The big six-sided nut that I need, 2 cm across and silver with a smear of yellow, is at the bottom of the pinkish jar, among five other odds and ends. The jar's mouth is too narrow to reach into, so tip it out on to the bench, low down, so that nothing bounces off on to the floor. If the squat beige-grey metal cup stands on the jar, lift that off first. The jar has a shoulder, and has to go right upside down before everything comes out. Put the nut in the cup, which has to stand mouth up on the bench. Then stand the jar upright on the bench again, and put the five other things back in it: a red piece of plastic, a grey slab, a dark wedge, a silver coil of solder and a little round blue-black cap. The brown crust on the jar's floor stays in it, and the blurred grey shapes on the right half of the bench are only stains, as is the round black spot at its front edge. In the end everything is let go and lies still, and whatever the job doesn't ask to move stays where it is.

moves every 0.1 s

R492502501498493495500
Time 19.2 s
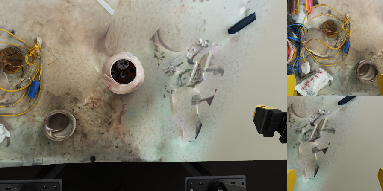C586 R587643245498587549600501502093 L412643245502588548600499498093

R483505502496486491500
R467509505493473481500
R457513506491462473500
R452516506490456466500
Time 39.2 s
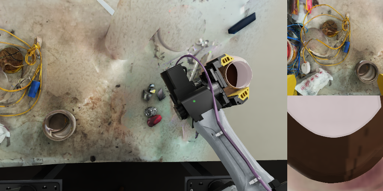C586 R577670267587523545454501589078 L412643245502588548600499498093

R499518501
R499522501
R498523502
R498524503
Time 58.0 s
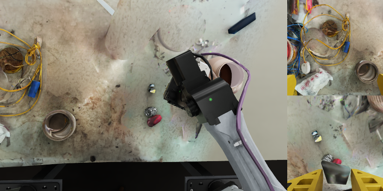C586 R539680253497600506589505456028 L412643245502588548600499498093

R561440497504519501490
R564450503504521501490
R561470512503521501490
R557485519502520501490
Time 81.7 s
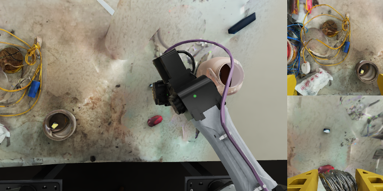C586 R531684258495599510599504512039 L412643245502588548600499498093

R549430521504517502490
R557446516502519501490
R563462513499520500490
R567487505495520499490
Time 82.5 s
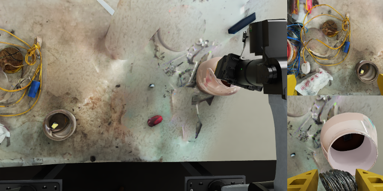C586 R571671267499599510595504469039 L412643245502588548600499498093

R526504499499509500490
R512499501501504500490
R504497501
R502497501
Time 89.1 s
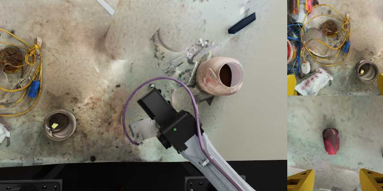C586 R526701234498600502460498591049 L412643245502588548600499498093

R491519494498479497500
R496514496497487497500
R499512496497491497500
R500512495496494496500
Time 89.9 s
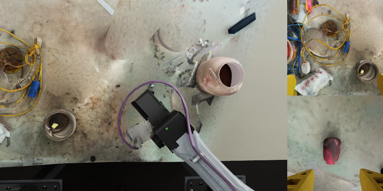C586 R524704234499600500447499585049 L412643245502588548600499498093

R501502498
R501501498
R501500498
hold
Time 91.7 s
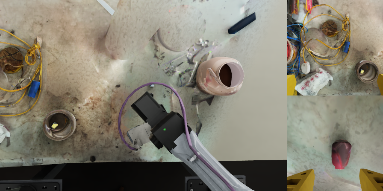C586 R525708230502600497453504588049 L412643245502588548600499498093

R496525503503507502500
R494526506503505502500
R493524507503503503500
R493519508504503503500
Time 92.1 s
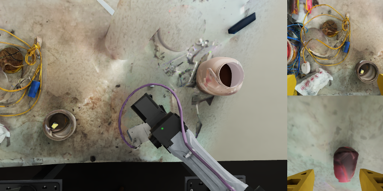C586 R525713231502600498455503589049 L412643245502588548600499498093

R495519506502502503500
R497518502
R498512501
R495505504502502503500
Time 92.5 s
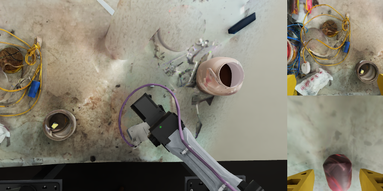C586 R526717230503600497456504590049 L412643245502588548600499498093

R494503505502502503500
R495503504502502503500
R495502504502502503500
R496502503501502502500
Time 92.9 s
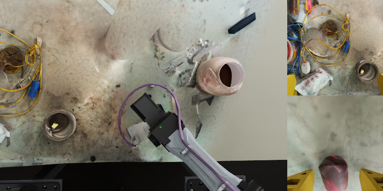C586 R525717231502600499456502590049 L412643245502588548600499498093

R497501502
R498501501
hold
hold
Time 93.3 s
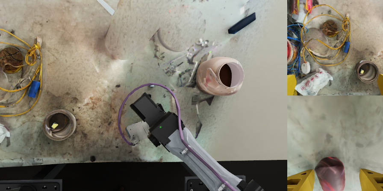C586 R524718232501600500457501590049 L412643245502588548600499498093

hold
hold
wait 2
R499500499500500501460
R500500499500500501460
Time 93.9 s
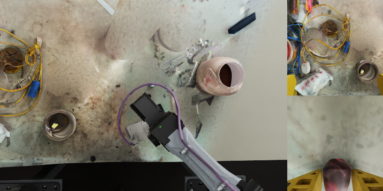C586 R524718232501600499457501590029 L412643245502588548600499498093

R500487499500500501470
R500475499500500500471
R505451503500502501471
R510427508501504502471
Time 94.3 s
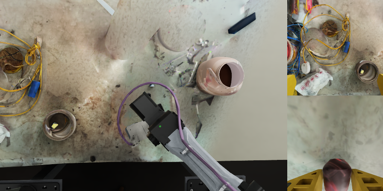C586 R524713232502600498458502591029 L412643245502588548600499498093

R523413516504510504490
R537411520504515503490
R548418518503517501490
R550424516501517500490
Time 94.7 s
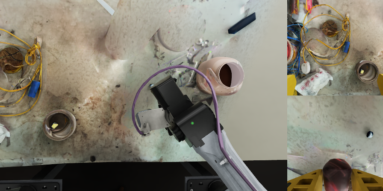C586 R532688243496600506473493596029 L412643245502588548600499498093

R552430515501518500490
R554433517502519500490
R558446519502520500490
R560459522501521499490
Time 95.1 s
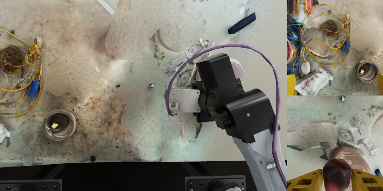C586 R549669253495599513496487599029 L412643245502588548600499498093

R560484524498521499490
R558502527496520499490
R551512525496517499490
R545511525498514499490
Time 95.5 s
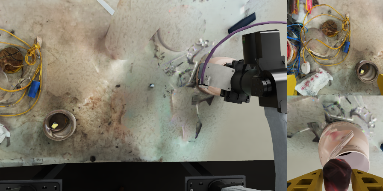C586 R568671263498600509520491598029 L412643245502588548600499498093

R532504520501510499490
R523499517503506499490
R512495512504503499490
R507493509504501499490
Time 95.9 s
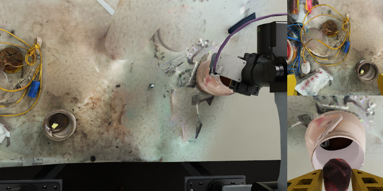C586 R574673266499600507527493596029 L412643245502588548600499498093

R504493508504500499490
R504493507504500499490
R504493507504500499490
R504493507504500499490
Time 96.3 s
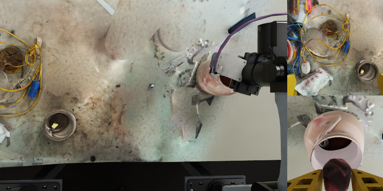C586 R574673266499600508527492596029 L412643245502588548600499498093

R503494506503500499490
R503497504
R502499502
R502501500
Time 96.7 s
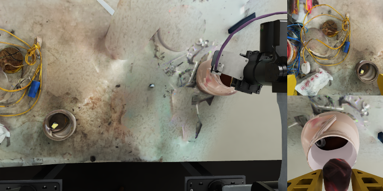C586 R574672268499599510527490596029 L412643245502588548600499498093

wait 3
R501503499
R501506499
R500512499
R500518497
R500518496
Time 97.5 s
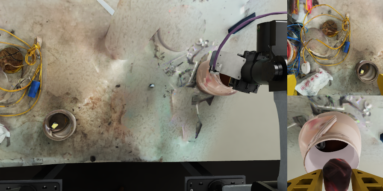C586 R574676268499600509527492596029 L412643245502588548600499498093

R500512498
R500504499502499500514
R500500498502499500514
R500499496502499499513
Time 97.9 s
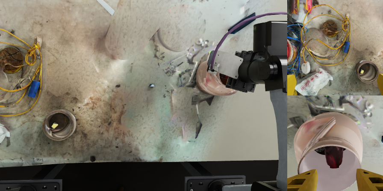C586 R574678269499600510527491596041 L412643245502588548600499498093

R500499495
R500498494
R500495496
R500493497
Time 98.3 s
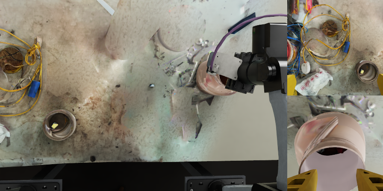C586 R574679268499599510527491596042 L412643245502588548600499498093

R500494498
R500485498
R500476499
R481462499501497501500
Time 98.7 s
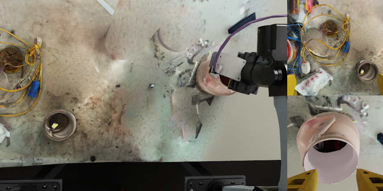C586 R574672269499599515526486595042 L412643245502588548600499498093

R463457495502493501500
R443490488496490501496
R433522485492489501500
R437546485489491500495
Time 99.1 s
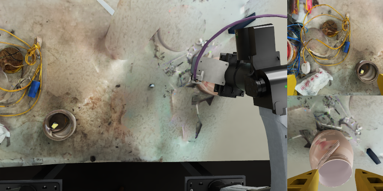C586 R558667266497599515512485598038 L412643245502588548600499498093

R444555490490494500500
R448555499493496500500
R449558504494497500500
R448564504493497499495
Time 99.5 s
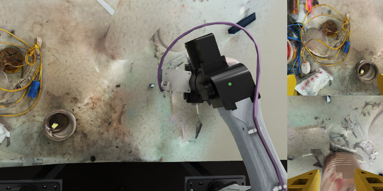C586 R542682262497600508502492600035 L412643245502588548600499498093

R448567502493497498495
R451562501493497498500
R455557501494498498500
R466546501495500498500
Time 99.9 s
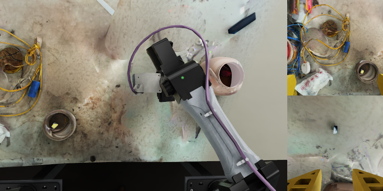C586 R528698261499600502494498600032 L412643245502588548600499498093

R475537501496501498500
R485524501497502499500
R490517501497503499500
R493513501497503499500
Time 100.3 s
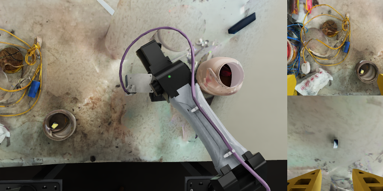C586 R524702262499600501493499600032 L412643245502588548600499498093

R494513500497503499500
R494513500497502499500
R494512500497502499500
R495511500498502499500
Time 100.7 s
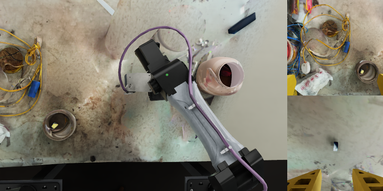C586 R524705262500600500495500600032 L412643245502588548600499498093

R496505499
R497500500
R498499501
hold
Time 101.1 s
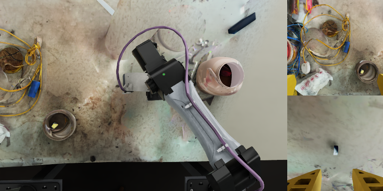C586 R523705262501600500496500600032 L412643245502588548600499498093

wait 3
R500503499499501500500
R500506499499503500500
R500513499499504500500
R500518499499505500500
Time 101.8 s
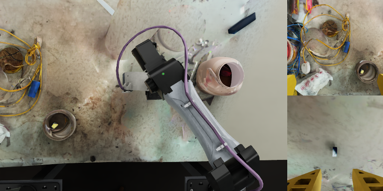C586 R522706262500600500498500600032 L412643245502588548600499498093

R500525498499504500500
R502530495
R502531495
R501528496
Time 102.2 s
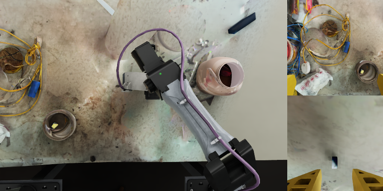C586 R522713262501600499501501600032 L412643245502588548600499498093

R501522498
R501518497
R501512496
R502509495
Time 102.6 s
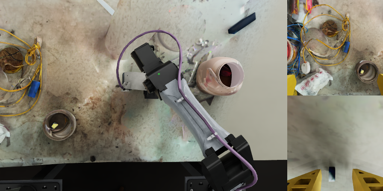C586 R522717263500600501501499600032 L412643245502588548600499498093

R502507494
R503507493
R503507493
R503506494
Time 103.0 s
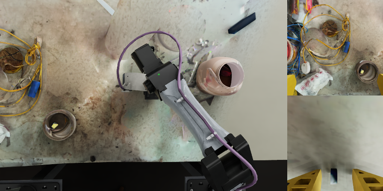C586 R522718262500600500501500600032 L412643245502588548600499498093

R501503497
R501502498
R500502498
R500502498499500500468
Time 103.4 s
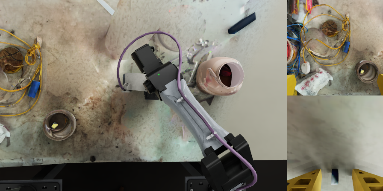C586 R522718262500600500501500600022 L412643245502588548600499498093

R500502498499500500468
R501502498499500500487
R501502498499500500495
R501502498499500500495
R501502498499500500495
R501490498
R501477498
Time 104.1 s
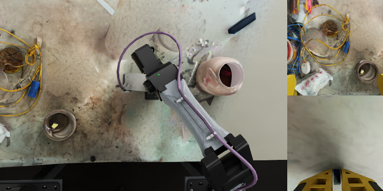C586 R522718262501600499501501600006 L412643245502588548600499498093

R504452499500500501495
R506426500502501501495
R512406503506503504495
R520392503509505506495
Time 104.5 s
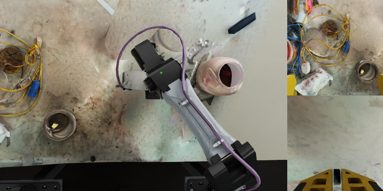C586 R522705262500600500502500600006 L412643245502588548600499498093

R530390500510507506495
R537394500510509505495
R548410497507511504495
R557423495505514503495
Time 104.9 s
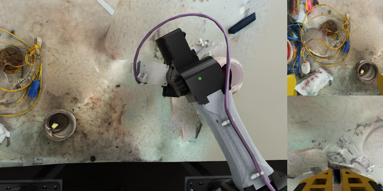C586 R532679266495599510512490599006 L412643245502588548600499498093

R567445494503517501495
R573460495502519501495
R572476495501520501495
R570487496501520500495
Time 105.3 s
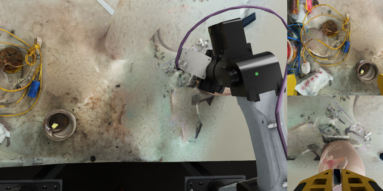C586 R555672268498599511533491594006 L412643245502588548600499498093

R562494495500518500495
R555495497501516500495
R541490499504512501495
R530488501505509500495
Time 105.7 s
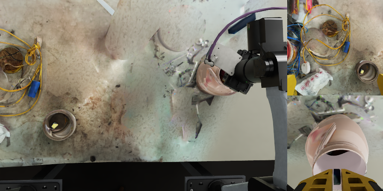C586 R572676267500600505549496587006 L412643245502588548600499498093

R516485501506504500495
R507483501507502500495
R504483501506501500495
R504483500506501500495
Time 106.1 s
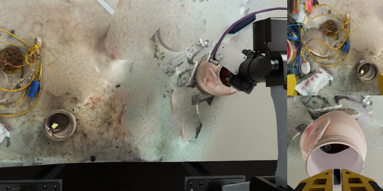C586 R574676267500600505551495586006 L412643245502588548600499498093

R504483500506501500495
R504483500506501500495
R503483500506501500495
R502486500505500500495
R502491501504500500495
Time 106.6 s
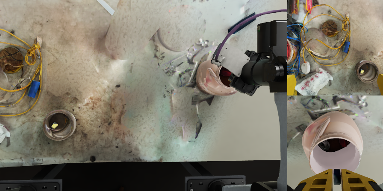C586 R574673267500600509551492586006 L412643245502588548600499498093

R502497502
R501500502
hold
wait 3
R499505501
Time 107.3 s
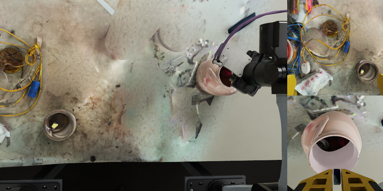C586 R575672267500599511551491585006 L412643245502588548600499498093

R498509501
R498516501
R498523499
R499522498
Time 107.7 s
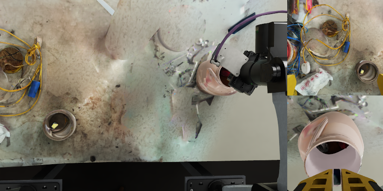C586 R575677267500600510551492585006 L412643245502588548600499498093

R500517499
R500507500501499500514
R500502500501499500514
R499500499501499500511
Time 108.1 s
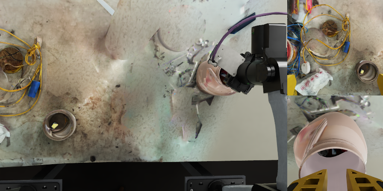C586 R575680268500599510551491585018 L412643245502588548600499498093

R499500498
R499500497
R500500496
R500501496
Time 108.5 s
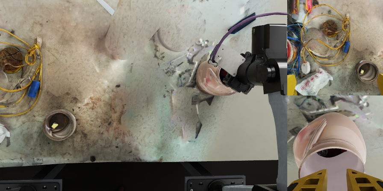C586 R575679268500599511551491585018 L412643245502588548600499498093

R500501497
R500489498
R500475499
R500453495504508502527
